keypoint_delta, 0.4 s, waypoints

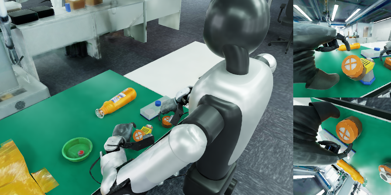R 122 850 965, 0 100 1, -99 0 15, 80, tips 36 87 126, 40 164 138, 23 110 67, 1 114 69, -21 114 67. L -53 784 784, 31 80 51, 21 46 -86, 73, tips 66 -86 135, 75 -152 141, 47 -101 73, 25 -111 71, 5 -114 70. Camera 886, 0 58 81, 100 0 0

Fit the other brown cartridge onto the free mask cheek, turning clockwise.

R499511499473499503528500494t508523487i500494500 L500500500501502496499498504t500500500i500500500
